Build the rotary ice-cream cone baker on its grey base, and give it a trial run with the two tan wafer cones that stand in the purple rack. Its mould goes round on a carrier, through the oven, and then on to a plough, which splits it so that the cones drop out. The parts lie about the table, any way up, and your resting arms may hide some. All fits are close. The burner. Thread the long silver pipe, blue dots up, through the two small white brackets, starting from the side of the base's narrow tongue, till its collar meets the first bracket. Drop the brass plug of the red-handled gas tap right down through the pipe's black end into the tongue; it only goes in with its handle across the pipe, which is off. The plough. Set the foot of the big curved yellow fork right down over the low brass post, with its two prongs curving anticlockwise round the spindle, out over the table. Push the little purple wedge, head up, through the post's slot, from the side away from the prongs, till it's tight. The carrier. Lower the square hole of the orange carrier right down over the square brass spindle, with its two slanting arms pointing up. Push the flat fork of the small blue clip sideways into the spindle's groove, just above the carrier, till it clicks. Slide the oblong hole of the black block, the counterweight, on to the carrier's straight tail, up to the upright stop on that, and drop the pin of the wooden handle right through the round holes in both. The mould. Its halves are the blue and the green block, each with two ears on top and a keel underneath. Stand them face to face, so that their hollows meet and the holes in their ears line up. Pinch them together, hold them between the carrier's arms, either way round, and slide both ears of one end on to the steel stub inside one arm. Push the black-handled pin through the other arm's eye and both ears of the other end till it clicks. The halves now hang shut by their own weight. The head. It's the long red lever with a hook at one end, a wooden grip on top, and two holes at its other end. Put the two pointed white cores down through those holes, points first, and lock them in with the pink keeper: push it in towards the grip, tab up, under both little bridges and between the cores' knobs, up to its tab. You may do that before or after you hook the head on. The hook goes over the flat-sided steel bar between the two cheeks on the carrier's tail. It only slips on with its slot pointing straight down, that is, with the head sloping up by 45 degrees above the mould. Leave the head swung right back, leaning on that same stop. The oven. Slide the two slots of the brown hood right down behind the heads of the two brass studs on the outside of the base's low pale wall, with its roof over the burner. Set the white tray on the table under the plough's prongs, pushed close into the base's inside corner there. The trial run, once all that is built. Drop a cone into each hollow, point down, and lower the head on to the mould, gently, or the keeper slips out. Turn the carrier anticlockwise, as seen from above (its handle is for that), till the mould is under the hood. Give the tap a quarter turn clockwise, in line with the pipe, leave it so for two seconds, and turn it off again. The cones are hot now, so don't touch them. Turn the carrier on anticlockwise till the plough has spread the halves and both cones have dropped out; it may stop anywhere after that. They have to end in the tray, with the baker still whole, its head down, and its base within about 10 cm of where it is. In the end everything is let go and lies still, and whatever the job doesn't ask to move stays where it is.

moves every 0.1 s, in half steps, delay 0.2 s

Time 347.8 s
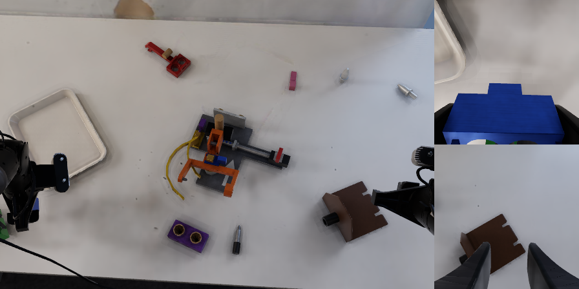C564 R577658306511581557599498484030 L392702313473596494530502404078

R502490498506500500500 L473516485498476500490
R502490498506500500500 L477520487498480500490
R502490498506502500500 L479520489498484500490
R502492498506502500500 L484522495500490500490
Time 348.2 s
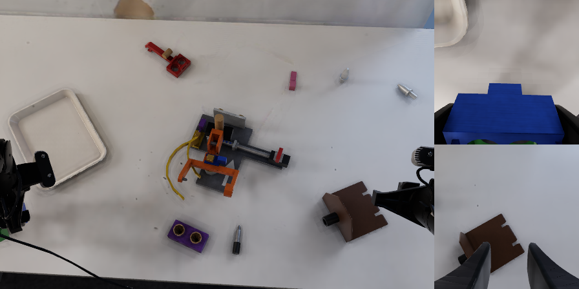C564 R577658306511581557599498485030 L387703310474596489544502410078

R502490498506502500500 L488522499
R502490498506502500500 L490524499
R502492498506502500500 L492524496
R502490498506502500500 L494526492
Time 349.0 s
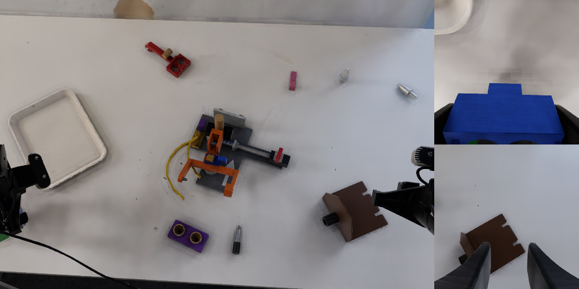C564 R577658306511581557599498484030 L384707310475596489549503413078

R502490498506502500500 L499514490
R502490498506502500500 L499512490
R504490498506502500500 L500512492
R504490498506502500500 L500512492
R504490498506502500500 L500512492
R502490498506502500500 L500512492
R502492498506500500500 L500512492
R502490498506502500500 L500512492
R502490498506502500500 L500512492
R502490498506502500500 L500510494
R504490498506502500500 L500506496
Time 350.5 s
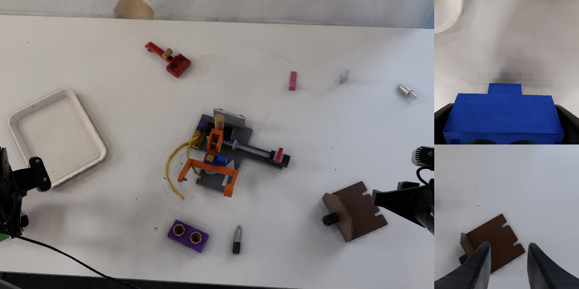C564 R577658306511581557599498484030 L384708309475596488548502413078

R502490498506500500500 L500510500
R502490498506502500500 L500512500
R502490498506502500500 L500508500
R502492498506502500500 L500504500
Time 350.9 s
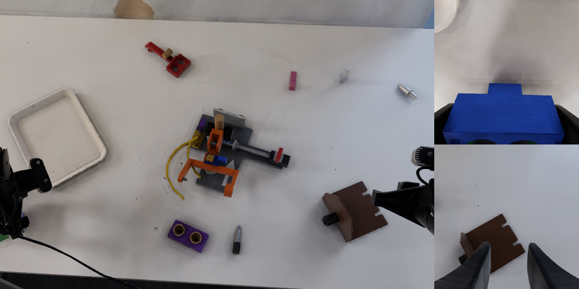C564 R577658306511581557599498484030 L384710309475596487549501413078

R504490498506502500500
R504490498506502500500
R504490498506502500500
R502490498506502500500
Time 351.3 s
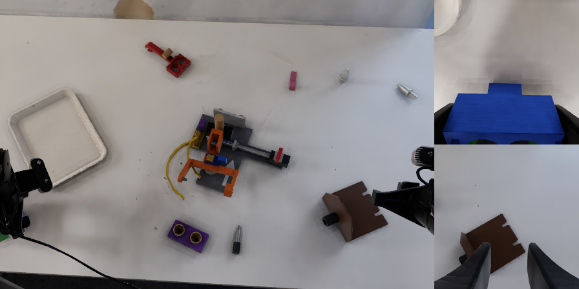C564 R577658306511581557599498484030 L384710309475596488549502413078

R502490498506502500500
R504490498506502500500
R504490498506502500500
R504492498506500498500
R502490498506500500500
R502490498506502500500
R502490498506502500500
R482500507502500506500 L500502500498500500514
R465510518497498510500 L500500498498500500510
R445518523493498514500 L504486500500500500508
R435524527489500517500 L508468504
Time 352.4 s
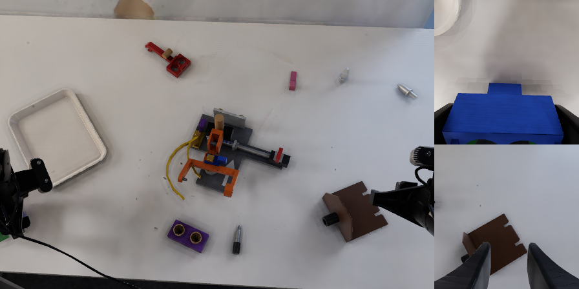C564 R574659307508582557599500486030 L383710309475596488548502413087

R435520527491500517500 L510458505
R433520524491502515500 L515448513506496502500
R429522520491500513500 L521444519510490501500
R425524516489502513500 L525442521514486499500
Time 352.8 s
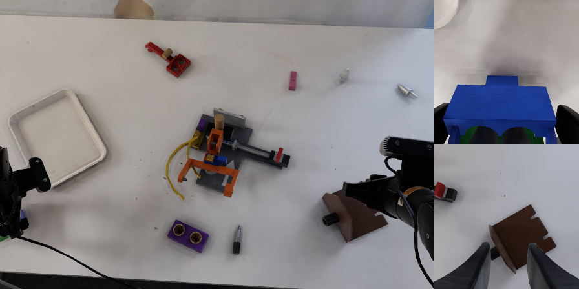C564 R563665310500588548599508487030 L384706309474596487549501413087

R451512513494502508500 L521456515512488499500
R450512509494502506500 L521464515514486499500
R442516505494500506500 L521464517518484499500
R428524502490502507500 L523460521522480499500
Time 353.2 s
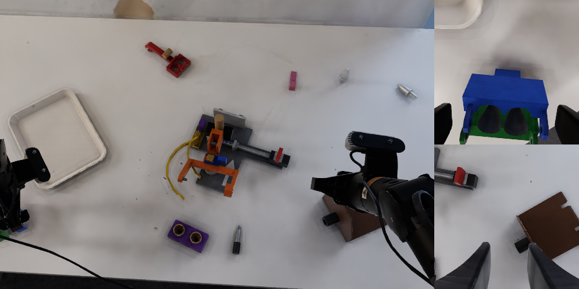C564 R552670312496591540599511487030 L386700310473596490554506416087

R450514503494502504500 L519468517518484499500
R450514499496502504500 L519470517518484499500
R444518495494502502500 L521468517522482497500
R429524490492502502500 L525462517524478497500
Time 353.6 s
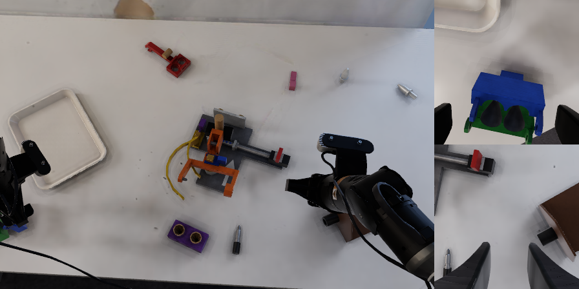C564 R542675311494594533598511487030 L388696312473596496561514422087

R452514495 L521472513518484497500
R451514491496502502500 L521472511518484495500
R445520485496502500500 L525470511520482495500
R433526478494502500500 L527464513522480495500
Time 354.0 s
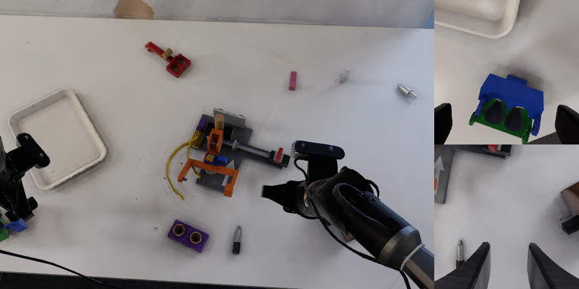C564 R532680308495596528599510486030 L390692314473596503568521430087

R453516486 L522474509516484495500
R455516482498502500500 L522474507516484493500
R451520475498502500500 L524470509520482493500
R440528465496502498500 L529464511524480493500
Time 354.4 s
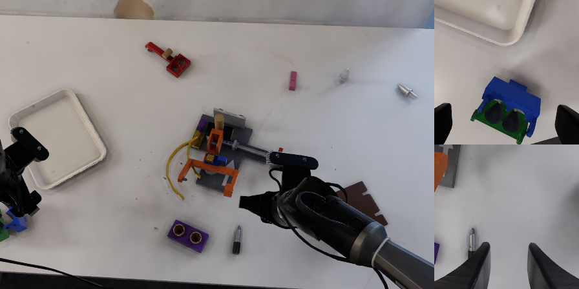C564 R523685304496597523599507486030 L393688316474596509574526439087

R457516478 L524472509518486493500
R459516476498502498500 L524474505516486493500
R456522468498502498500 L526472503518484491500
R448530457498502496500 L530466504522480491500
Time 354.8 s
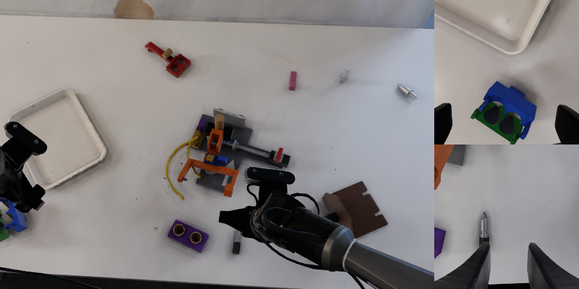C564 R515690298499598520599504486030 L395684317475595516580530448087

R464518470 L524476505518484491500
R466522472500502498500 L528472503519482489500
R464530466 L532466502523480487500
R468526472502502498500 L530468502521482487500
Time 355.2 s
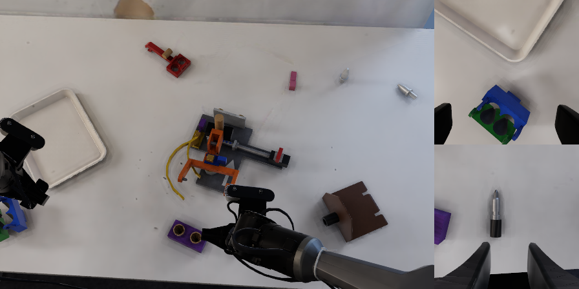C564 R509695291503598517599500486030 L398679318475594522585532459087

R479528487 L534464502523480485500
R492532504 L538460500525476483500
R497528512 L544454498529472478500
R503526512 L544452496531472476500
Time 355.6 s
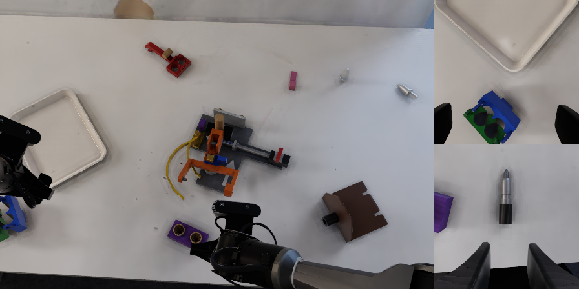C564 R504701287505598518599498486030 L402674318478592531591531473087

R507514510 L544452494531474474500
R508504508 L544452494531474474500
R508498508 L534466494521482479500
R508498508 L532470494519486481500
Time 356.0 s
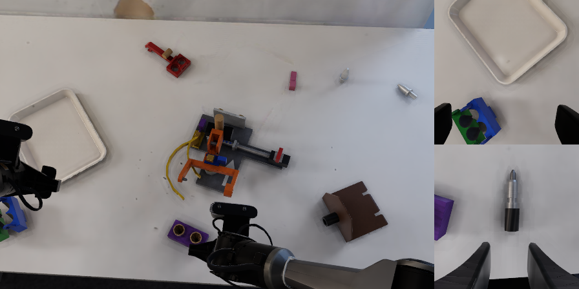C564 R503705287504598518599498487030 L407666318482588543597524493087

R508498508 L530472492517488481500
R508498508 L530472492517488481500
R508498508 L526478495515490485500
R508498508 L524480495513492485500
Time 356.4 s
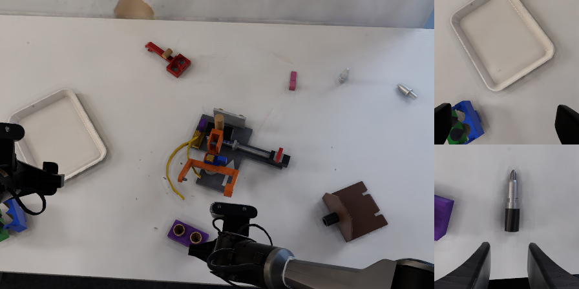C564 R503705287504598518599499487030 L411662317485585550599516503087

R506496506 L520482495511492487500
R504496504 L520480495511494487500
R502496502 L520482495511494487500
R500496500 L520482495509496489500
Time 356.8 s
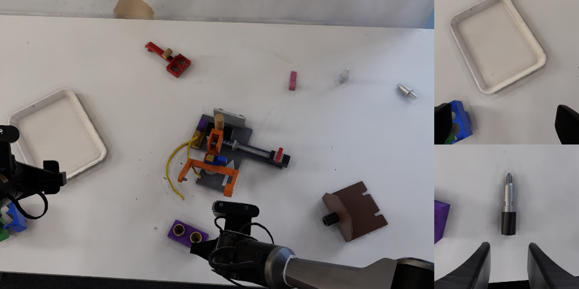C564 R504705288505598518599498486030 L413660316487583554599510508087

R500494500 L518486497507498490500
R500494500 L514488497508498492500
R500494500 L512490497506500494500
R500494500 L510490497506500496500
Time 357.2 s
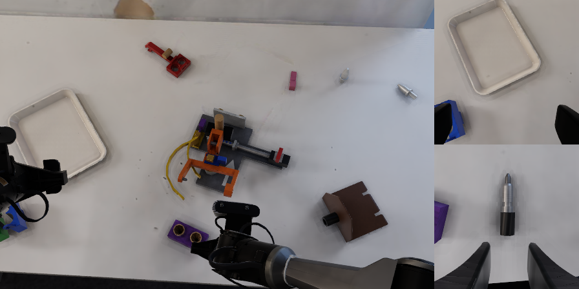C564 R505705288505598518599498486030 L414658316489582556599506511087

R500494500 L508492500504500496500
R498494502 L508494500
R498496502 L508494500
L508494500
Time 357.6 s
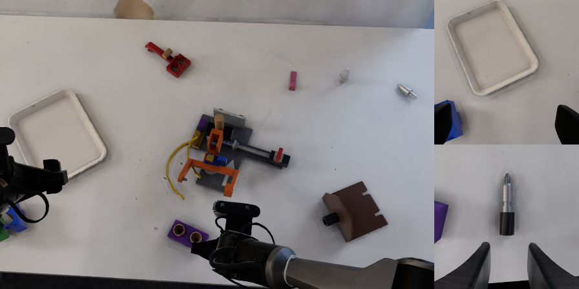C564 R505705288504598518599498486030 L414658316489582556599506511087

L508494500
L508494500
L508494500
L506494500
L504494500
L504496500
hold
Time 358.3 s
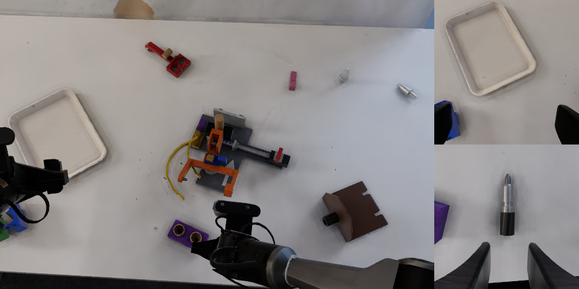C564 R505705288504598518599498486030 L415658316490582557599504511087

hold
hold
hold
R498516504500500498500
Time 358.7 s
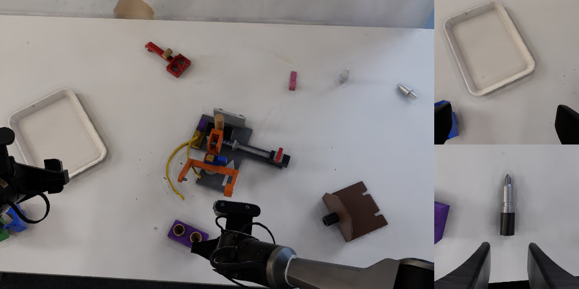C564 R505705288504598518599498486030 L416657316491581557599503511087

R498534508500500494500
R499548510500502494500
R501556510498502494500
R502548508
R504542504
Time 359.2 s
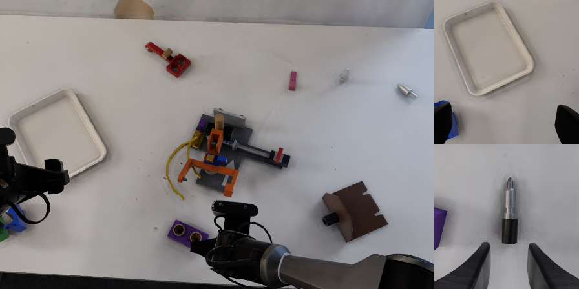C564 R504710290505598519599497485030 L416657316491581557599503511087

R506532502
R508526500
R508520498498500496470
R508516498498500496470
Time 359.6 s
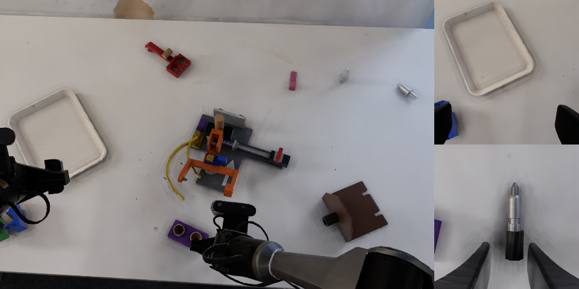C564 R504714291505598519599498485030 L416657316491581557599503511087

R508514498498502496485
R508512496498502494487
R508512496498500494487
R508512496498500494487
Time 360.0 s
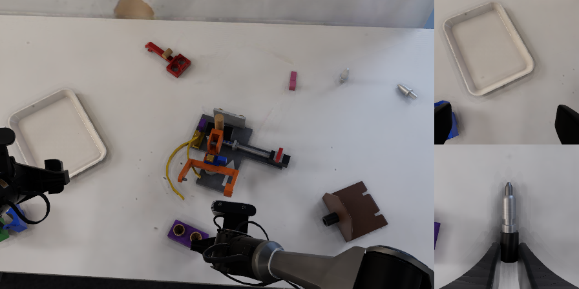C564 R504714291505598519599498485014 L416657316491581557599503511087

R506490498
R506466498
R506456498
R504454496
R504472496
R504488496
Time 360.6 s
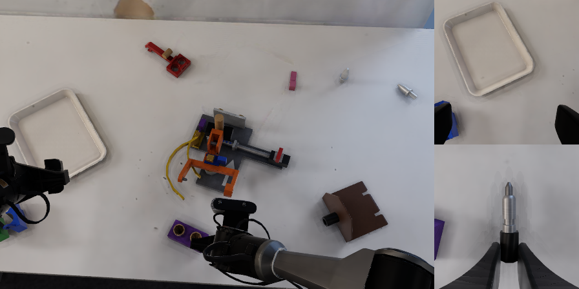C564 R504709291506598519599497486014 L416657316491581557599503511087

R502496496
R502498496
R502498496
R502498496
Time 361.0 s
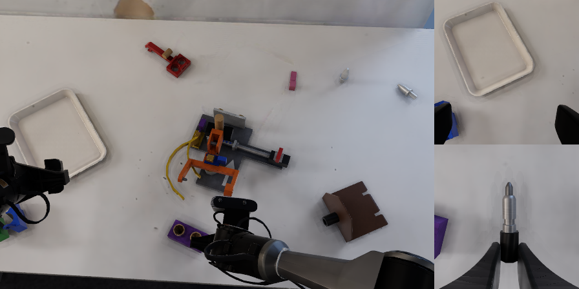C564 R504708291506598519599496486014 L416657316491581557599503511087

R500498496
R502498496
R500498496
hold
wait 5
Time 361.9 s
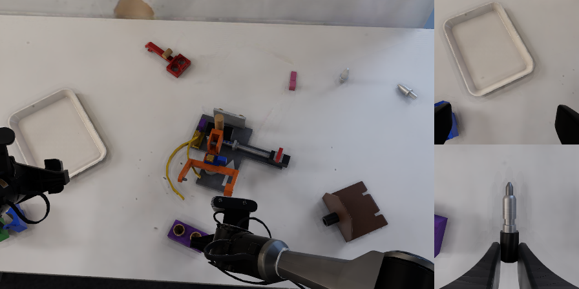C564 R504708291507598518599496485014 L416657316491581557599503511087

hold
R508496506498492500490 L488508503494496500491
R517490511496486498490 L478518507488492501491
R529484522494474496490 L463532512478488499495
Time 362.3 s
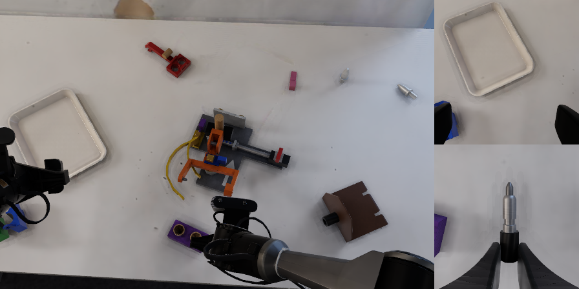C564 R504707291507598517599495486014 L416657316491581557599503511083

R539480526490466495490 L449544515470484500500
R548478528488460495490 L441556513464482498500
R549478525488456497490 L436560509462480496500
R549478523488454499490 L432564504460480492500
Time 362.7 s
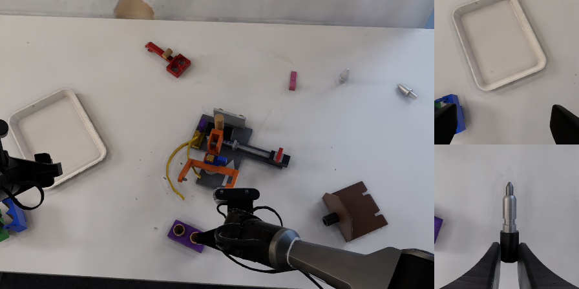C564 R509704295505599514600494503014 L409662318487588546598504520079

R549478521488454499490 L430566500460480492500
R549478517490454501490 L432566494461482490500
R547478516490454503490 L433566488461482488500
R532486508494468502490 L455546488474488491500
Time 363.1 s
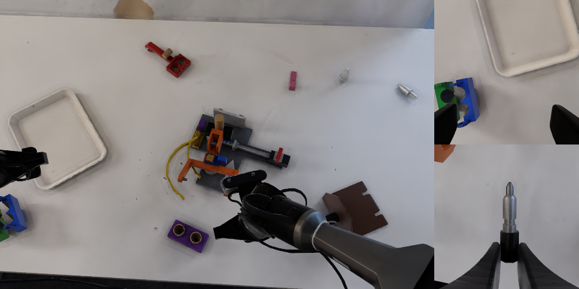C564 R516699300502600508596496528014 L398672319487596524595505530079

R530488506494468502490 L457548484473488489500
R532486508496468504490 L451554479471486486500
R528490505496474504490 L459546480475490487500
R528488505496470504490 L461550476475488485500
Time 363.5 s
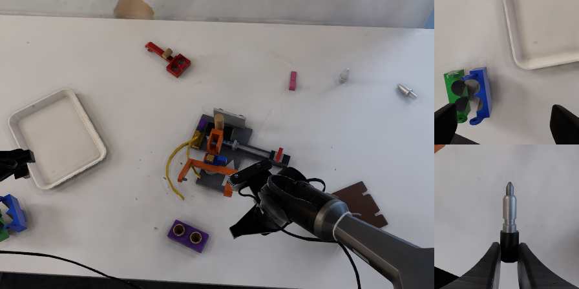C564 R521696302498600505588499547014 L390680317492599508592505538079

R530484504496466506490 L456556472473486483500
R526488505498472504490 L465548474477490485500
R526486505500470506490 L466548472479490485500
R528484507500466508490 L466548468479488483500
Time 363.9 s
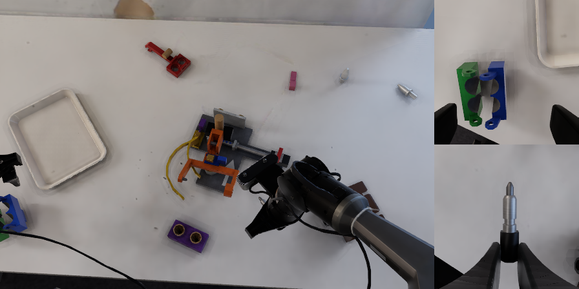C564 R526693304494600503578503562014 L383688314499600495590503544079

R534480506503458510490 L472550469481490485500
R534478504505456512490 L483548473485492487500
R532478504507456512490 L495540482490498493500
R530478502507458512490 L499534488494500494500
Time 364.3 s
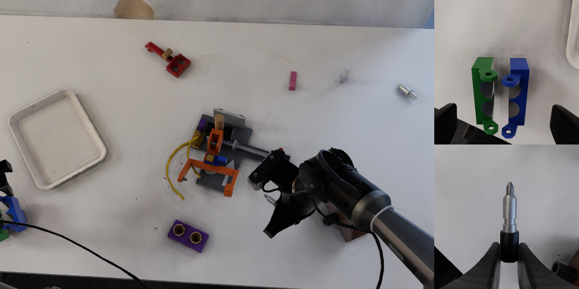C564 R530689306488599503564505577014 L378694311506599487587501549079

R522488499504470508490 L499526490
R518490499504474506490 L501520490
R516490499504476506490 L503516488
R516490499506478506490 L503514488
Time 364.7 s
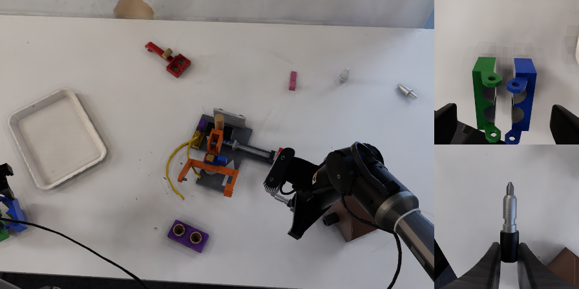C564 R534685307482598504547506588014 L378696311507599485587501549079

R512492499504482506490 L503514488
R512494499504484506490 L503514488
R512494499504484506490 L503514488
R508496498504488504490 L503514488
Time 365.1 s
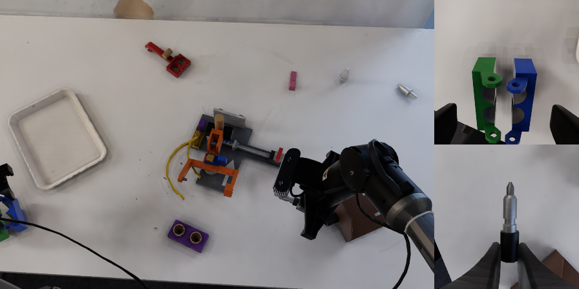C564 R537683307478597504536504593014 L378697310507599485587501549079

R506498496502490502490 L503514488
R506500496502492502490 L503514488
R506500498502494502490 L502512492
R506500498 L500508496
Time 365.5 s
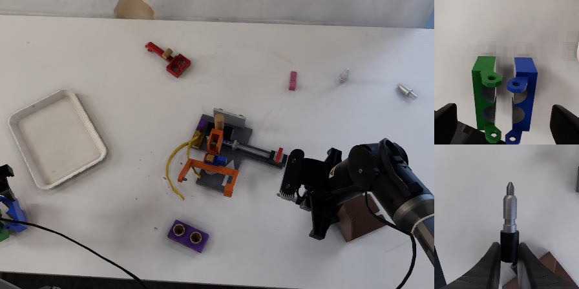C564 R538682307476597505529502596014 L378697310508598485587501549079

R504502496 L500504498
R502504496
R502504496
R502504496
